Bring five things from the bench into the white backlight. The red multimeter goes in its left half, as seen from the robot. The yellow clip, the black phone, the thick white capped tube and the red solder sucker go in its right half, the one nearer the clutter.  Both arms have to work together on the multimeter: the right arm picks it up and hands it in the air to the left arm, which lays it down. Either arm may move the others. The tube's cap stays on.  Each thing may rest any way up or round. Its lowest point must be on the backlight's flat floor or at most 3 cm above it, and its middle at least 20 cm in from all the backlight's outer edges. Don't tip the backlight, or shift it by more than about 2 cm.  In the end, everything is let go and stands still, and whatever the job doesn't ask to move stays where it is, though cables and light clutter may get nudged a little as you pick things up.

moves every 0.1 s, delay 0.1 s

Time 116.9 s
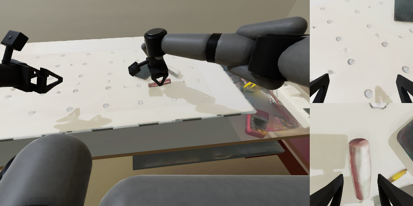C546 R508600381513598515475489596060e561530308 L421573350532556576593499462089e423581242

R542481497500497500530
R556487495500494500510
R568493493500493501500
R573494494501493501500e559481475
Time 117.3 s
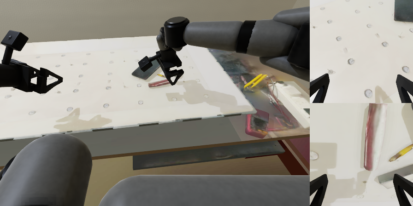C546 R524594378510598515466489593089e577524304 L421573351532556576593499462089e423581242

R575494493501492501500e555481470
R573493493501491501500
R572493492501492501500
R571494491500492502500
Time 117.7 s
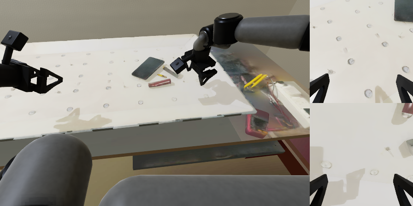C546 R551592375506598518453487587089e596519293 L421573351532556576593499462089e423581242

R570494491500492502500
R570493491501492502500
R569496491501492502500
R571500490501493502500
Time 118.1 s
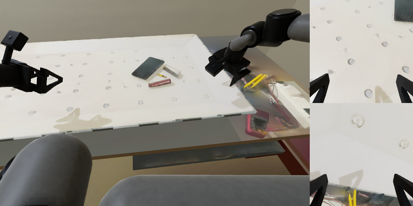C546 R575590370498598518440485579089e608516281 L421573351532556576593499462089e423581242

R570507487502493502500
R567513484502492503500
R561525481500490502500
R556534480498488500500
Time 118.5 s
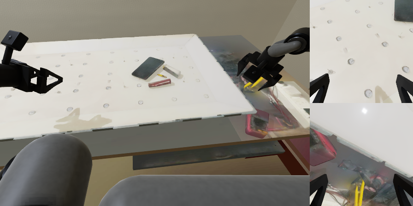C546 R599594366491597520431479569089e613518276 L421573351532556576593499462089e423581242

R543545479494484498500
R533550480491481496500e500535518
R516550485488482496500e492540528
R507550487485485497500
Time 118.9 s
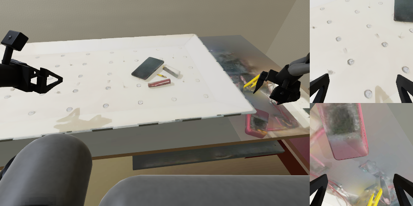C546 R614608359492599511417488555089e613527279 L421573351532556576593499462089e423581242

R502537491487491498500
R497524497490495499500
R498510500495497499500
R498504500
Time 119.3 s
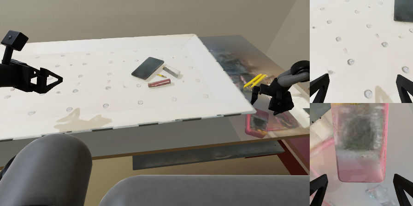C546 R615621357494600495411497546089e607538290 L421573350532556576593499462089e423581242

R501502498
R503501498
R503501498
R503501497
R503501498
R503501498
R503501497
R503501498
R502501498
R503501498
R503501498
R503500498
R503501498
R503500498
R503500498
R503501498
R502501498
R503500498
R503500498
R502501498
R503501498
R503501498
R502501498
R504507498
R505511498
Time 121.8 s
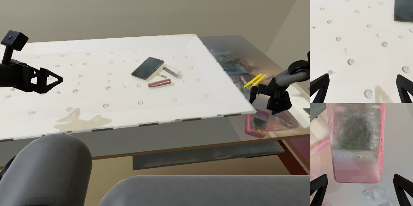C546 R615622357494600494411497545089e605539292 L421573351532556576593499462089e423581242

R504518497499499500500
R502522496
R500524495
R498523494
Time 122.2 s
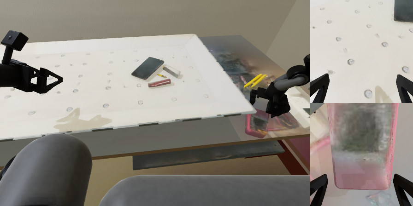C546 R616629357494600494410498544089e605544292 L421573351532556576593499462089e423581242

R499516496
R500510498
R501504500500499499460
R501502500500499499460
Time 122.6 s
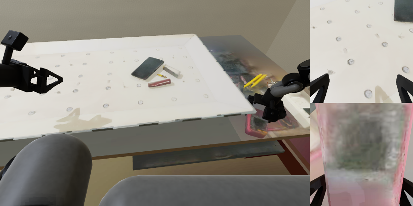C546 R616633356494600493410497544080e604548293 L421573351532556576593499462089e423581242

R502501499500500499460
R502501499500500499460
R502501499500500499460
hold
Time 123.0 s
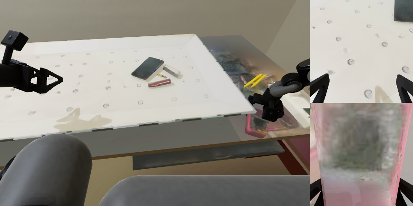C546 R616633356494600494410498543080e604548292 L421573351532556576593499462089e423581242

hold
hold
R502501499
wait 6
R500490498501499499490 L501499505500503499500
R500479498501498498490 L501499511500505498500
R503460494502494497490 L503500512501506499500
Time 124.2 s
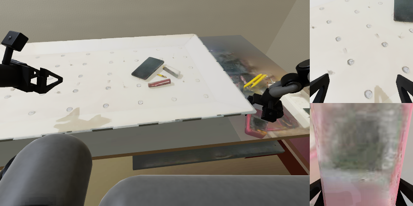C546 R614633355495600494410498543080e606546290 L421574351534556575592498461089e423581242

R507442496505492495490 L504495512502507500500
R512429495506490494490 L506496512502507500500
R515426492506489493490 L506496513502507500500
R510429490506489493490 L510495514503509501500
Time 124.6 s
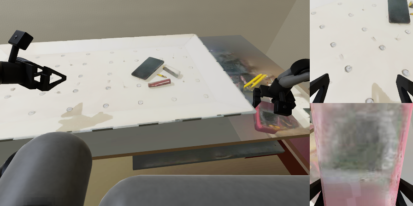C546 R615611351502600499404502529080e613531281 L423574356542554573588497452089e421578245

R505432489506489494490 L510494515504510501500
R493442496505493497490 L513494515504510502500
R483451503504498500490 L514494514504510502500
R464465513503503505490 L517493513505511503500
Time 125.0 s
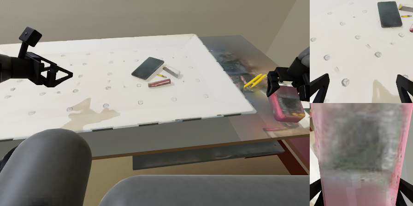C546 R614592348506600504402505520080e615519274 L428574361550552570581500442089e420576247

R449474522502507508490 L517492512506510503500
R439479527502508510490 L520493511506510503500
R438480527502509510490 L520493510506510504500e496491506
R440480527502510510490 L521492510506510505500e495490506
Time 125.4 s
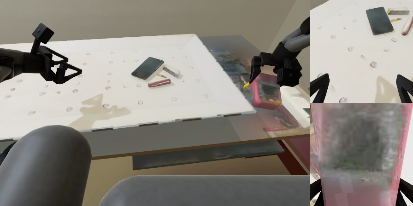C546 R591583357493600506406491533080e610514278 L436572366558548566571509430089e419574250

R440482526501509510490 L521492510507510505500
R438483525501509510490 L522491510507510504500
R438484525502509510490 L520493510506509504500
R437486524502510508490 L520492511507509504500
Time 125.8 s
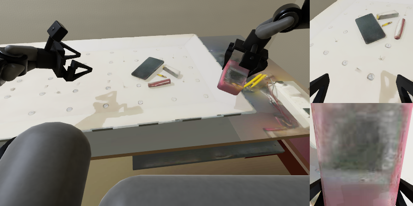C546 R571579366482598508414480546080e606514283 L445571369564546561561518423089e418572253

R436489523502510507490 L520491511507509504500
R434492522503510506490 L519492510506509504500
R433494523503511505490 L519493511506508504500
R432494522503512504490 L518494511506507504500
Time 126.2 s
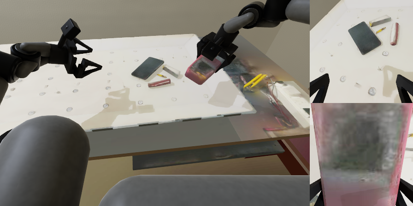C546 R546579376476596515427472563080e598516291 L454569373571544556549528417089e418569258

R431494522503512505490 L517495510505506504500
R430493522503511505490e468511525 L514494510505505503500
R431495522503511504490e462513525 L513494510505504502500
R434495524504512504490 L511495509504503501500
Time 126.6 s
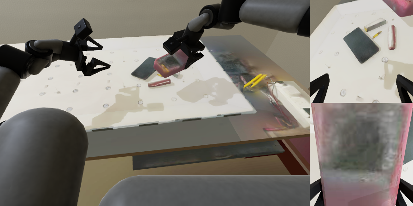C546 R523579384475594521440467573080e587519299 L461570376573544552541533415089e418567261

R435497523503512504490 L510496508503502501500
R437494522503511504490 L507497507503501501500
R441492519504510503490 L506497506
R455493513503506503490 L503498505
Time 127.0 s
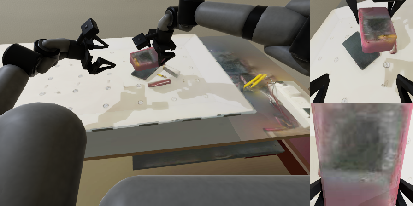C546 R501581393476593528457464583080e569524307 L465570378574543551538536414089e418567264

R468493509502503503490 L502498505
R485492506 L500497504
R496493505 L500496503
R499493504 L499496502
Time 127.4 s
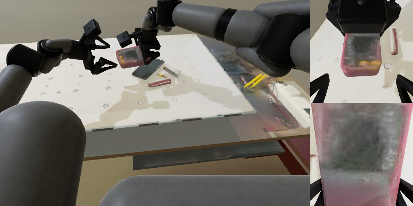C546 R491580395475592529461463584080e559526309 L466570379574543551538536415089e419567265

R500493505 L499497502
R500492504 L499497502
R499492504 L499497502
R499492504 L499497502
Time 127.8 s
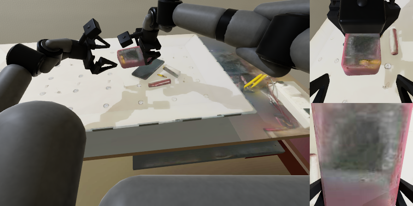C546 R491581395476592530462463585080e559526309 L466570379574543551538536415089e419567265

R499492503 L499497502
R498492503 L499497502
R499492504 L500498501
R499492504
R498492503
R498492503
R498492503
R499492504
R499492504
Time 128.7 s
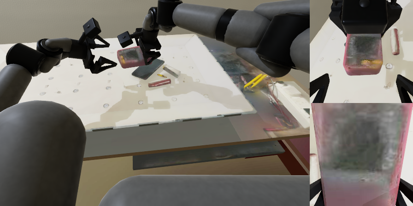C546 R491581395476592530462463585080e559526309 L465570380574543552538537415089e419567265

R499493503
R499494502
R499494502
R499494502
R500495502
R499494502
R499495502
R499494502
R499495502
R499495501 L503502504498501502500
R499495501 L505505507497501503500
R499495501 L508505510497501503500
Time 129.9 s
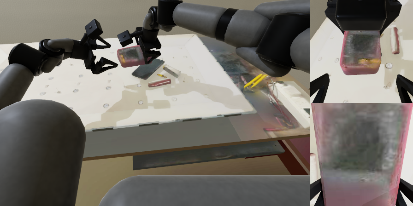C546 R491580396475592530462462584080e559525309 L467572381574545550536536414089e420566267

R499495501 L510505512497500503500
R499495502 L514507512
R499495501 L514506512
R499496501 L513506512
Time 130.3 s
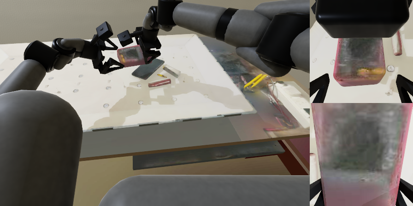C546 R491580396475592531462462584080e559525309 L472576385573549548534535413089e422566272

R499496501 L512507511
R499497501 L509504508
R499496501 L505501506
R499496501 L501498504500499500460
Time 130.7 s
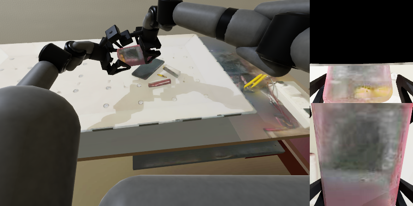C546 R491580396475592531462462584080e559525309 L477578388573548548535535413089e424567275

R499496501 L499498502500499500460
R499496501 L499499500499500500460
R499496501 L499500499499500500460
R499497501 L499499499499500500460
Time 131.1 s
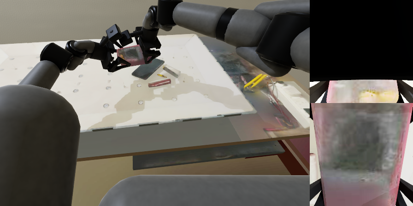C546 R491580396475592530462462584080e559525309 L476578389572548550536536414072e425567276

R499497501 L499499499499500500460
R499497501
R499497501
R499496501
R499497501
R499497501
R499497501
R499497501
R499497501
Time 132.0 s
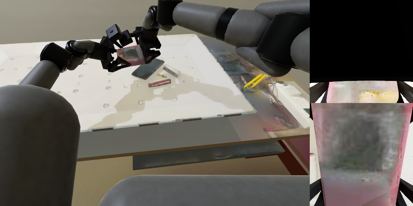C546 R491580396475592530462462584080e559525309 L476578389572548550536536414072e425567276

R499497501
R500497501
R500497501
R500498501
R500498501
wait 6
R501499500501500499514
R501499500501500499511
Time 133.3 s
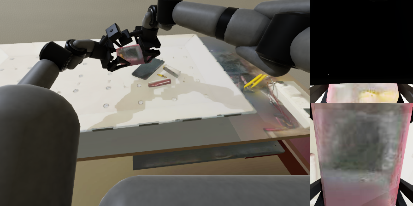C546 R491579396475592531462462584080e558525309 L476577389572549550535536414072e425567276

R501500500500500499510
R502502498
R501503497 L501499500
R501503497 L502498500
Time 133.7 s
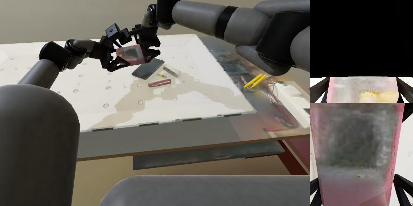C546 R490578397475591533462460583089e558525309 L476578389572549550536535413072e425567276

R501503497
R509499498
R516496500
R526490502 L499499500
R535488505 L498500500500499499490
R538488506 L486504499500493498490
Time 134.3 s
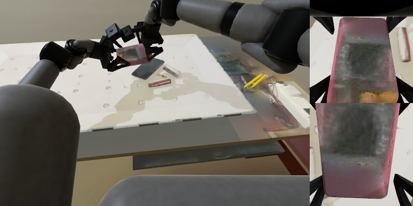C546 R494575397475591532460460582090e561523308 L476578389572549550536535414072e425567275

R534491505 L474508497499487496490
R523498499497501500500 L455510498499478494490
R514503495496500500500 L445512497499472492490
R507506494496500500500 L440514496499469492490
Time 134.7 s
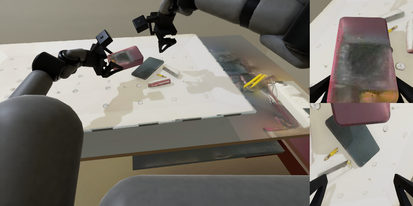C546 R505569401476590535462458582090e567520307 L464583388563546562555529422072e423572268

R504507494496500500500 L441518494498469491490
R503508494496500500500 L440518494498469491490
R503508494496500500500 L440517494498468490490
R503508494496500500500 L440513494499469491490
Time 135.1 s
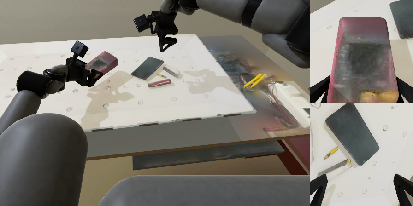C546 R506568401476590535462457582090e567520307 L436593385532544584589516457072e426582258

R503508494496500500500 L440510495499469491490
R503508494496500500500 L440509495499470491490
R503507495497500500500 L440507495498471492490
R502504497 L452504497499477494490
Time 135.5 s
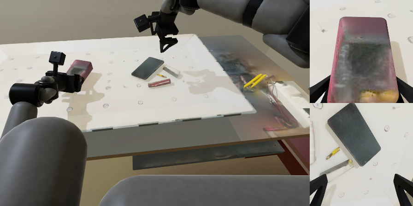C546 R506568400475591534462459583090e568520307 L415600382505546589600505492072e432589258

R501504498 L463498500501482496490
R501504498 L479497502502490498490
R501504498 L487499501502495499490
R501503499 L493497501502498501490
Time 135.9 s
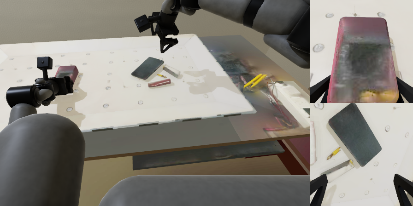C546 R506569400475591534462459583090e568520307 L404604382491547588599499511072e437592261

R501503499 L494496501
R500503498 L495496501501498501519
R500503498 L495496500501498500519
R501503499 L495496500501498500518
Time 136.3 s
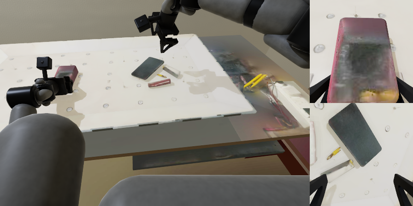C546 R506569400475591534462459583090e568520307 L404604382491547588599498511079e437592261

R501503499 L495496500
R500503498 L495496500
R500503498 L495496500
R501503499 L495496500
R501503499 L495495500
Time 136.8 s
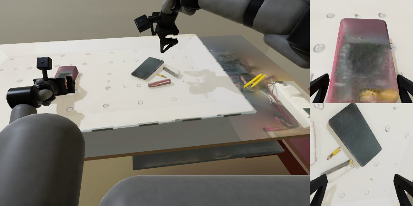C546 R506569400475591534462459583090e568520307 L404604382491547588599498511089e437592261

R500503498 L497496501
R500503498 L499497501
R501503499 L499498501
R501503499 L499498500
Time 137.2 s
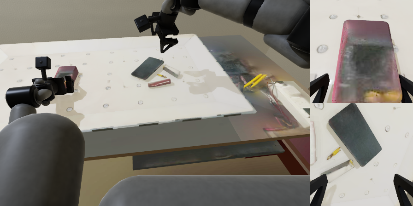C546 R506569400475591534462459583090e568520307 L403603382490546588599499512089e437592261

R500503498 L500498500
R500503498 L500498500
R501503499 L500498500
R501503499 L499498500
R500503498 L499498500
R500503498
R500503498 L500498500
R501503499 L500498500
R501503499 L499498500
R500503498 L500498500
R500503498
R501503499 L500498500
R501503499 L500498500
R500503498
R500503498
R501503499
R501503499
R500503498
R500503498
R501503499
R501503499 L500493496
R500503498 L501487492
R500503498 L502481487
R501503499 L504483484
R501503499 L502483484
